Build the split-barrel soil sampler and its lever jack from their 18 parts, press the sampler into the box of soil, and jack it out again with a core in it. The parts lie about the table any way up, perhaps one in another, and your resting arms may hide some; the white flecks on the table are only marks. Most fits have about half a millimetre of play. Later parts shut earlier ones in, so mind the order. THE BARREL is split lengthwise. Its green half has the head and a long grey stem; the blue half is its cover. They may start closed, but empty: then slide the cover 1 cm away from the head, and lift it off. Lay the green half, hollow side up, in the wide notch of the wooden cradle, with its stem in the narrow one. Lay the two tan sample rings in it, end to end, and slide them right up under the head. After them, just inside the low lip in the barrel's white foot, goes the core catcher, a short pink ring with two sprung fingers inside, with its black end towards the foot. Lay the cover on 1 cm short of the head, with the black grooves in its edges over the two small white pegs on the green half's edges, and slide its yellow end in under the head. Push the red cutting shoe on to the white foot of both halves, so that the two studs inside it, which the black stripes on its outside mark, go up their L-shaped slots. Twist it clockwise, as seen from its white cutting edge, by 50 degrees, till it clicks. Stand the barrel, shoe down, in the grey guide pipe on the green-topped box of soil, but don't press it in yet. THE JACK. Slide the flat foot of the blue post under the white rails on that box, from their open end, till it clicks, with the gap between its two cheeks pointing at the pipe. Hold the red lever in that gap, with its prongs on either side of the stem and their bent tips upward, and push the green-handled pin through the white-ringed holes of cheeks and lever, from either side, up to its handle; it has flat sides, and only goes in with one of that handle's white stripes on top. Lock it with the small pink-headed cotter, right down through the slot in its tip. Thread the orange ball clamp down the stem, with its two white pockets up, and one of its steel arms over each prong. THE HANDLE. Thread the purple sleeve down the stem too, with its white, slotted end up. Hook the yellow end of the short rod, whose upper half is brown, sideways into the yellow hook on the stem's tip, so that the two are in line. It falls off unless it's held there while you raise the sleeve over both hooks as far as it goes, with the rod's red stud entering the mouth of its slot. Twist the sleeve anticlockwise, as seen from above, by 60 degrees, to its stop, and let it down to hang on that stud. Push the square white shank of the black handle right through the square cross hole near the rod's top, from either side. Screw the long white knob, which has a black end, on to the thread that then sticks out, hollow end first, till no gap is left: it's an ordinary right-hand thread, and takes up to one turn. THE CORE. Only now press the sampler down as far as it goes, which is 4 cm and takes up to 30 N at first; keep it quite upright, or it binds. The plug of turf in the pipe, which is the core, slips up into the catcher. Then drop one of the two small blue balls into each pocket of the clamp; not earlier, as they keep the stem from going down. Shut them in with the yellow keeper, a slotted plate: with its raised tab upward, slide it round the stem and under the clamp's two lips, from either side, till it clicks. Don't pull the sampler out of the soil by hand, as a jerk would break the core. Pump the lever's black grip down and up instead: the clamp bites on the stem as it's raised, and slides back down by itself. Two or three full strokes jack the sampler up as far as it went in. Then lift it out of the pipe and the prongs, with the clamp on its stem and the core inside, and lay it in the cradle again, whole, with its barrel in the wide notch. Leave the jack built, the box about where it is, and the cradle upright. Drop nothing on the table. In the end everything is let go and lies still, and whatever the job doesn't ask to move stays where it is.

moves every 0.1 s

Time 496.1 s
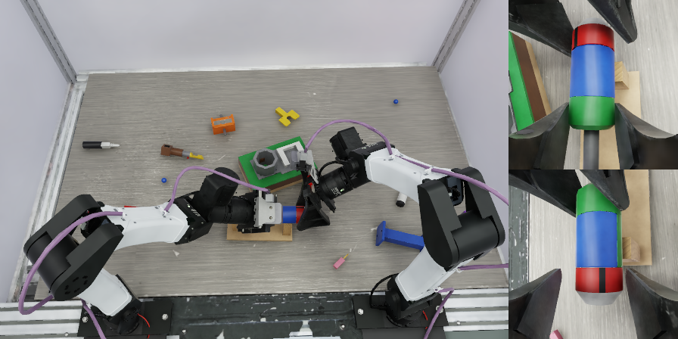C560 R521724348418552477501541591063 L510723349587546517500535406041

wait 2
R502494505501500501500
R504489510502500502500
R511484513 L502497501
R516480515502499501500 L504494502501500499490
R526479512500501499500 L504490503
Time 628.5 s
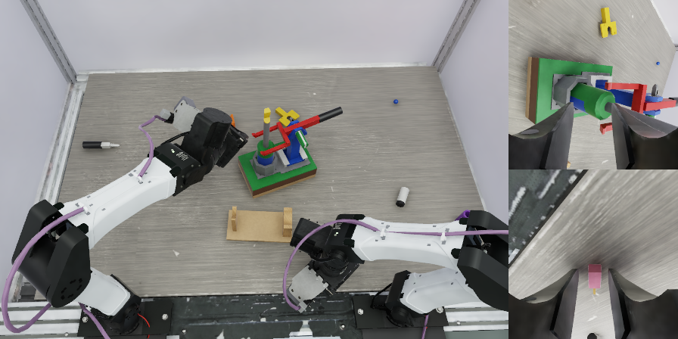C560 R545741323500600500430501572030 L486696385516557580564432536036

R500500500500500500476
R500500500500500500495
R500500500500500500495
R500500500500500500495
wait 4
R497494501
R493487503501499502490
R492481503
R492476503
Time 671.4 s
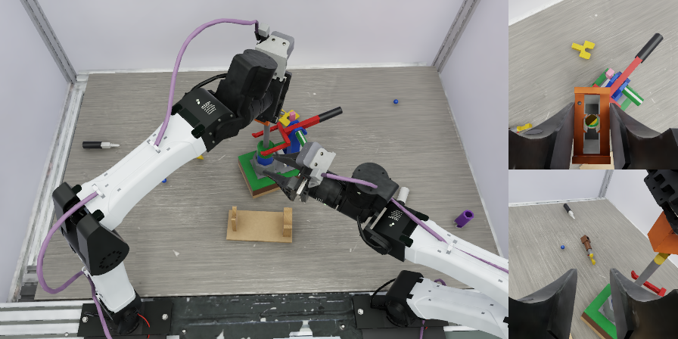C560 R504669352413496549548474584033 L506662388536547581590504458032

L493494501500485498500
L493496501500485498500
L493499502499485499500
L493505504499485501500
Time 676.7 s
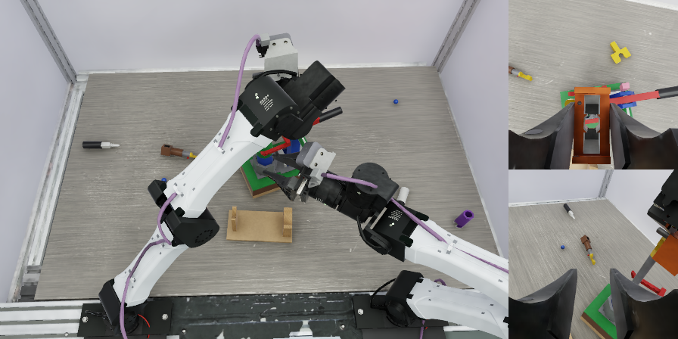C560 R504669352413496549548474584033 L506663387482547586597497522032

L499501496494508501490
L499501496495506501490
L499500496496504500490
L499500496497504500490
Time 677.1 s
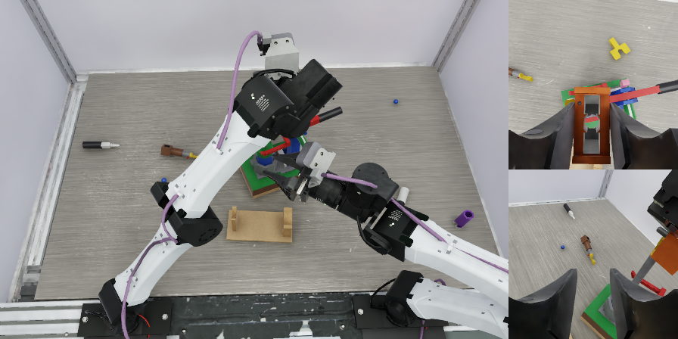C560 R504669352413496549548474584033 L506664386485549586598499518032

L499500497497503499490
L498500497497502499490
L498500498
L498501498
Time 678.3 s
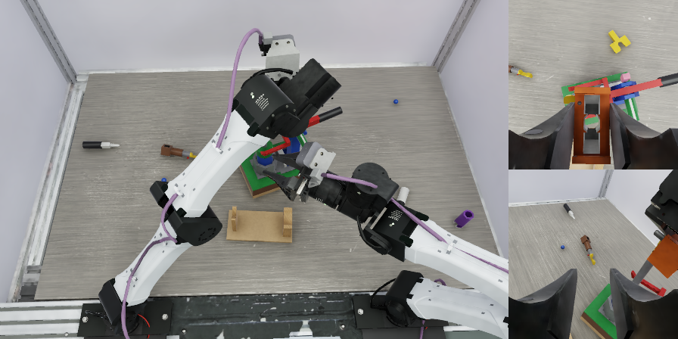C560 R504669352413496549548474584033 L506665386487552584599500515032

L497491498501501498490
L497486497501502497490
L497479495501504495490
L497472493502506494490
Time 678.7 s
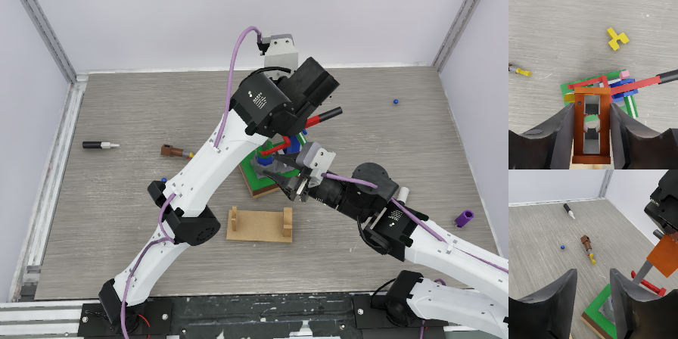C560 R504669352413496549548474584033 L506665385489554584599499514032

L496464493503508492490
L495460494505509492490
L499460496506509491490
L516462499507510485490
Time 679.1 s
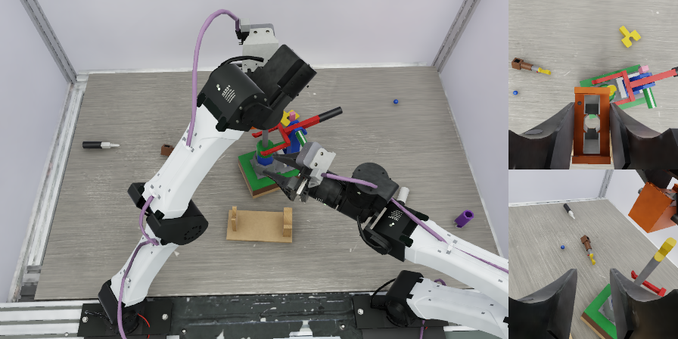C560 R504669352413496549548474584033 L496655381491555583600502510032

L529472500506511484490
L535478503506510484490
L539482508507508483490
L541487510506507484490
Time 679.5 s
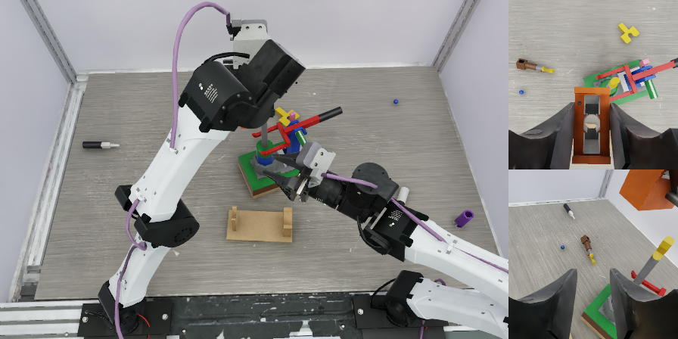C560 R504669352413496549548474584033 L494652378494556583600502505032

L541487512507506483490
L541486512507506483490
L541482513509505481490
L540483513509505482490
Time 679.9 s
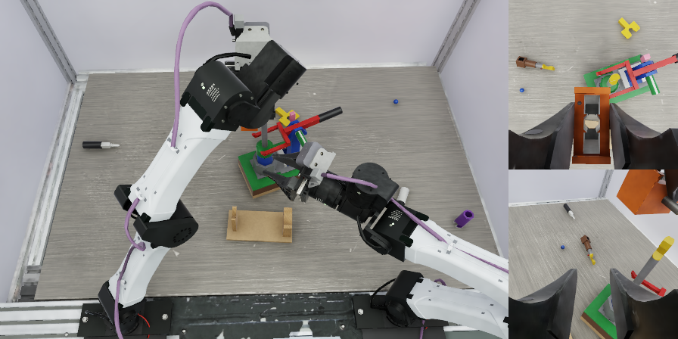C560 R504669352413496549548474584033 L494653377496558582600503503032

L539482514509504482490
L537484515509503483490
L536490516508502486490
L531488516508501487490
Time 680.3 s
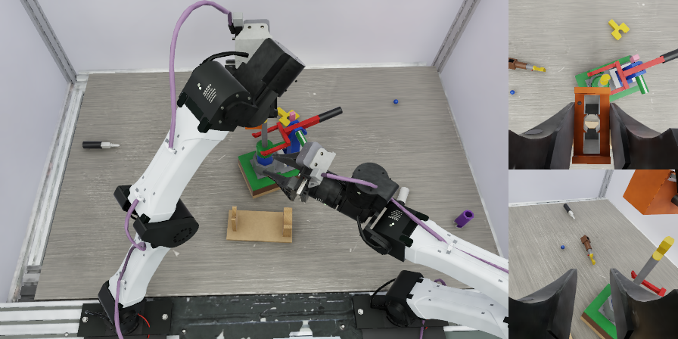C560 R504669352413496549548474584033 L497652378500557582600498501032

L527487516508500488490
L523486513508500489490
L518484510507500489490
L513480507508500489490
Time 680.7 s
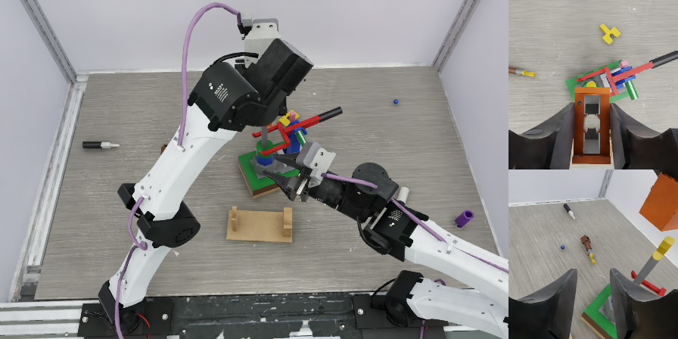C560 R504669352413496549548474584033 L501653380502556583600496501032

L509483506506499491490
L505486505505499493490
L504494504503499496490
L500495502
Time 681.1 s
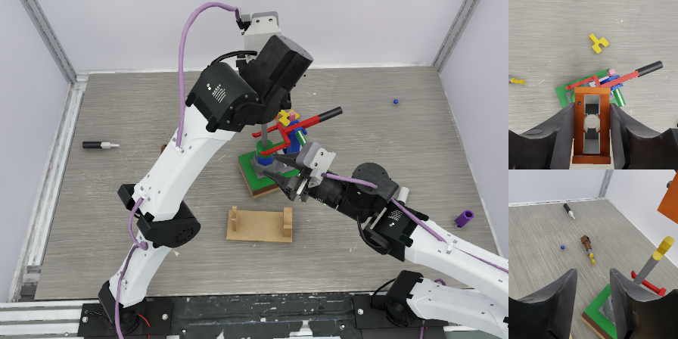C560 R504669352413496549548474584033 L503649382506551586599488500032

L499497500
L499502501
L499504501
L499505501
L499505501
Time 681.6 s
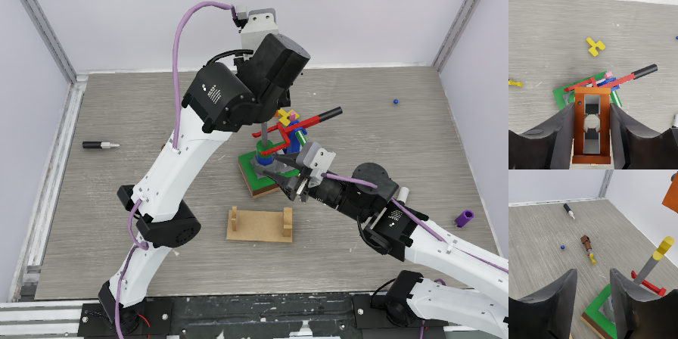C560 R504669352413496549548474584033 L503648382507550587599487500032

L499505501
L499504500
L498503499
L497501499
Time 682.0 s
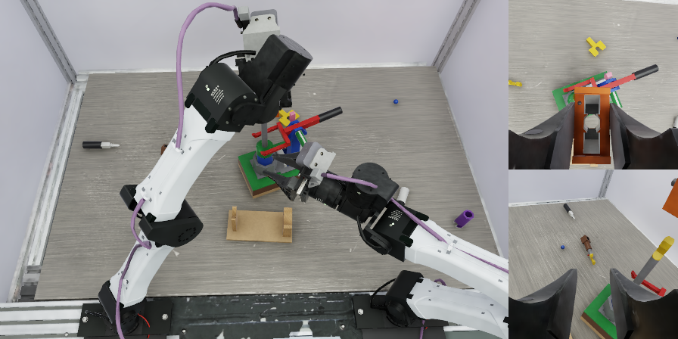C560 R504669352413496549548474584033 L504649382506550586599487501032

L497501499
L498500499
hold
hold
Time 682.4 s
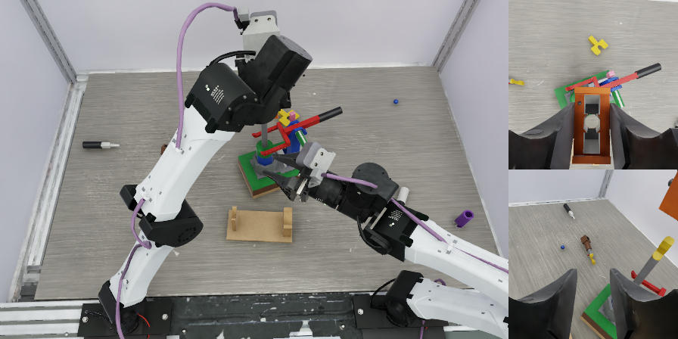C560 R504669352413496549548474584033 L503649382505551586599488501032

hold
L500499500499501500490
L501501501498504501490
L503502503497509502490
L504494503497515499490
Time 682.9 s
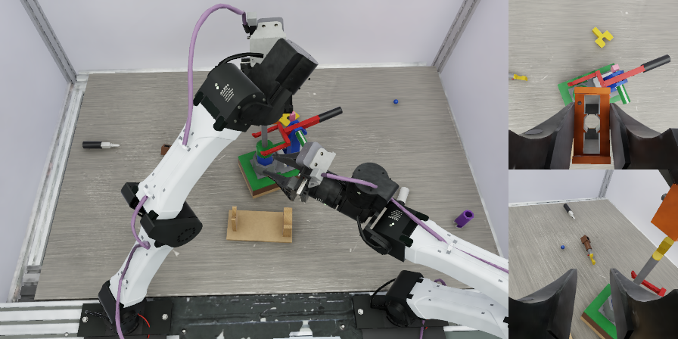C560 R504669352413496549548474584033 L504654382505555583600493498032

L506492505496521499490
L505493508496526500490
L507494509496532501490
L509493507497537501490
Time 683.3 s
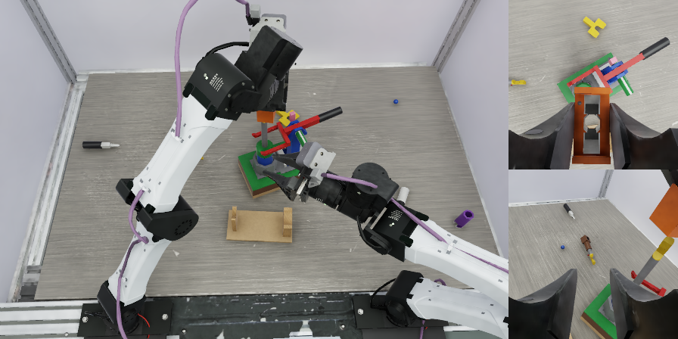C560 R504669352413496549548474584033 L504656385518562576598495481032

L512491505499541499490
L513488504502544498490
L514486503505546496490
L514492503507547497490
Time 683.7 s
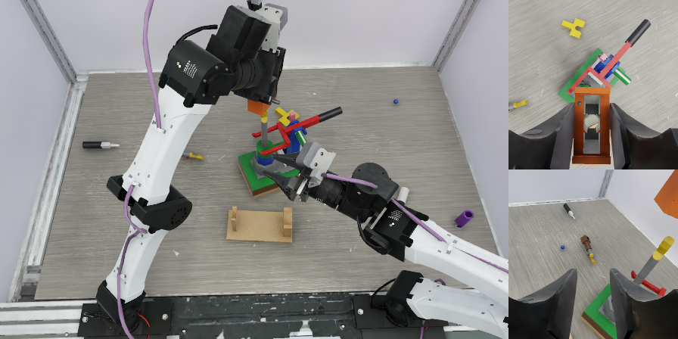C560 R504669352413496549548474584033 L503653387543562566586494450032

L514497502508547497490
L513499500510546496490
L512494498512543494490
L511490496514539491490
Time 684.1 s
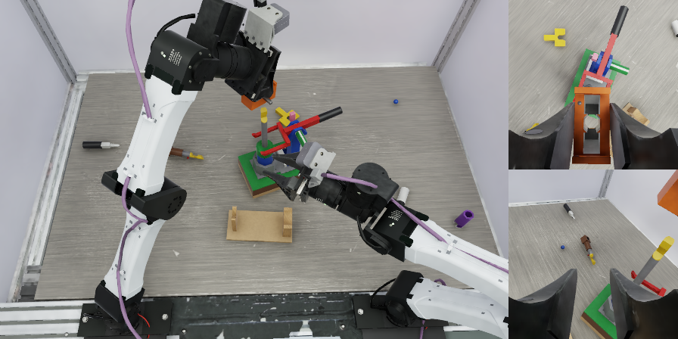C560 R504669352413496549548474584033 L503654388562561550565496424032

L511488495514535490490
L511489495513529489490
L510490496512523490490
L510492497510516490490
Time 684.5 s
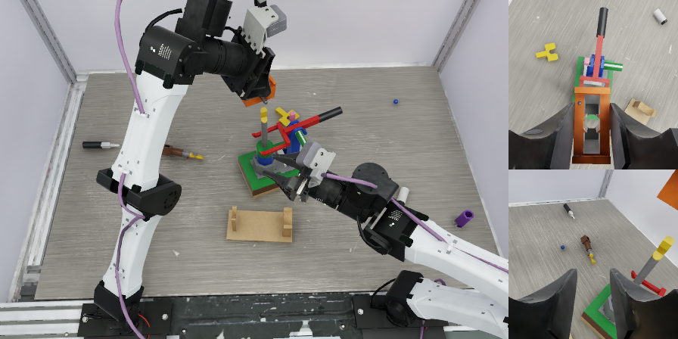C560 R504669352413496549548474584033 L503652387573557539548499412032

L510494498508512491490
L509494500508510491490
L507495500507507492490
L504495499505505493490
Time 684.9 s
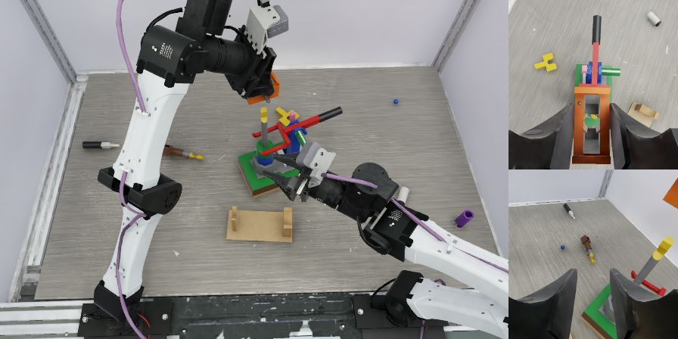C560 R504669352413496549548474584033 L505652388577553535541500409032

L502496497504503494490
L501496496504502495490
L499497496503501496490
L498499497503500496490
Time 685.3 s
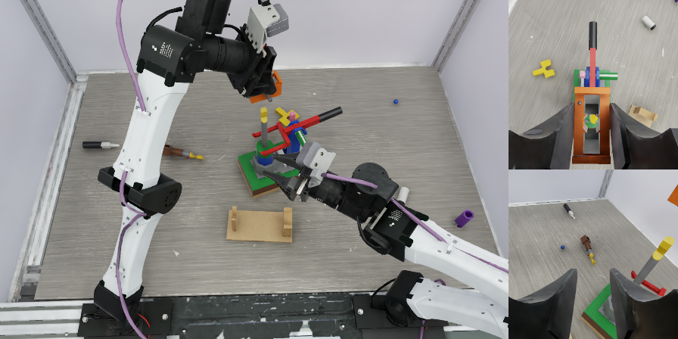C560 R504669352413496549548474584033 L507651388579551533538500408032

L497499497503499497490
L497499498503499497490
L497499498503499497490
L497499498503499497490
L497499498503499497490
L497499498503499497490
L497499498503499497490
L497499498504499497490
L499497500500499500490
L500497500
L501497502
L502497503500499500490
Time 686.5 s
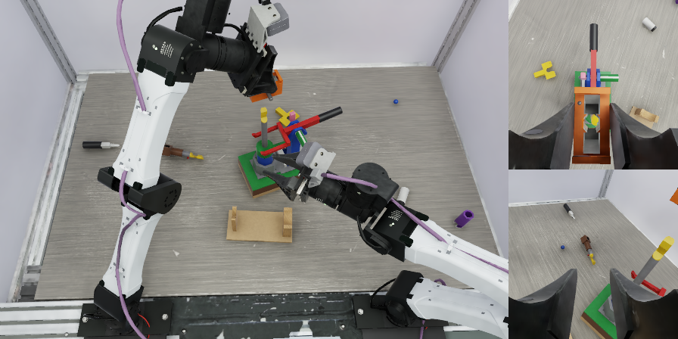C560 R504669352413496549548474584033 L507651389580551533538500408032

L502498503
L502496503501499499490
L502498502502499499490
L501503501
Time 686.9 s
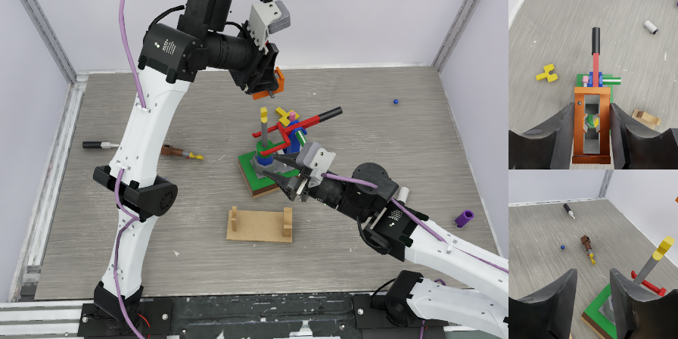C560 R504669352413496549548474584033 L508649390580549534538502408032

L500509498500499499490
L500518497
L499533495495499502490
L498534493496499501490
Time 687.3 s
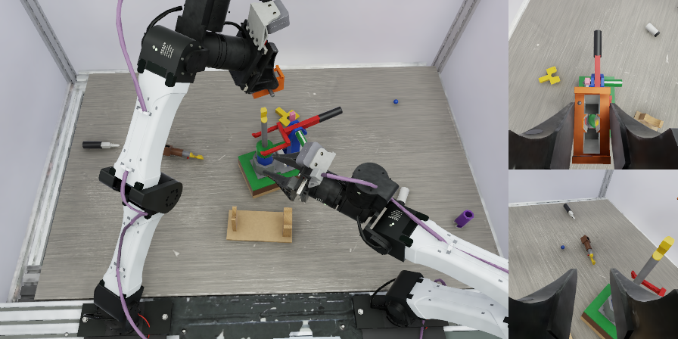C560 R504669352413496549548474584033 L508650390580549535539502408032

L497529491
L496525490501498498490
L496524490502498497490
L497523491503498497490
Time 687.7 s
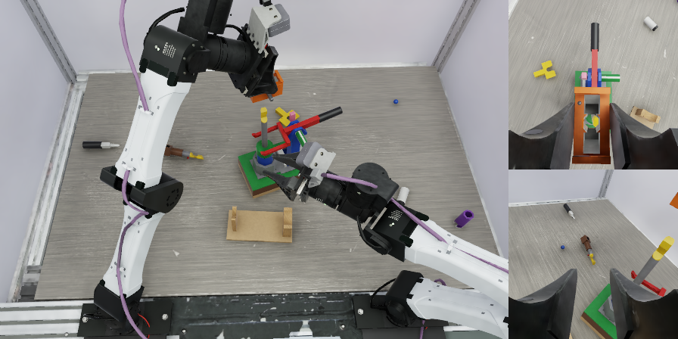C560 R504669352413496549548474584033 L507652389579551533539500408032

L497522492503498496490
L497520493504498496490
L497518493504498495490
L497516493504497495490
